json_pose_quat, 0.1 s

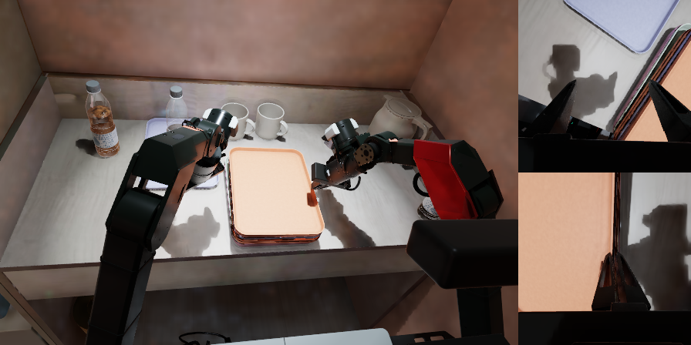R 436 -117 93, 36 26 -90, -1 -96 -29, 2. L 410 195 127, 43 13 -89, 53 -84 13, 89. Camera -123 189 719, 68 -18 -71, -11 -98 14
{"right": {"position": [0.436, -0.117, 0.093], "rotation": [0.142, -0.973, 0.032, -0.178], "gripper": 0.002}, "left": {"position": [0.410, 0.195, 0.127], "rotation": [0.002, 0.931, 0.283, 0.230], "gripper": 0.089}}

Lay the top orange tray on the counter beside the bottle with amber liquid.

{"right": {"position": [0.435, -0.101, 0.114], "rotation": [0.149, -0.971, 0.043, -0.184], "gripper": 0.000}, "left": {"position": [0.379, 0.172, 0.138], "rotation": [-0.001, 0.921, 0.321, 0.222], "gripper": 0.090}}
